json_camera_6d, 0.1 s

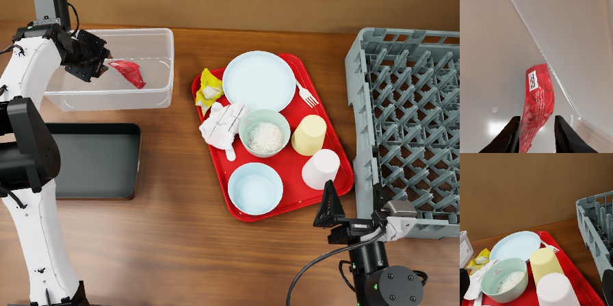R 216 63 646, -4 -90 43, 95 9 28, 95. L -307 -226 917, 22 -10 97, 45 -87 -20, 25. Camera 817, 0 -41 -91
{"right": {"position": [0.216, 0.063, 0.646], "rotation": [0.295, -0.422, -0.857, 0.954, 0.090, 0.284], "gripper": 0.095}, "left": {"position": [-0.307, -0.226, 0.917], "rotation": [-0.863, -0.485, 0.145, 0.455, -0.869, -0.197], "gripper": 0.025}}

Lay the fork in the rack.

{"right": {"position": [0.216, 0.063, 0.646], "rotation": [0.295, -0.421, -0.857, 0.954, 0.090, 0.285], "gripper": 0.095}, "left": {"position": [-0.313, -0.263, 0.851], "rotation": [-0.857, -0.507, 0.088, 0.466, -0.837, -0.285], "gripper": 0.025}}
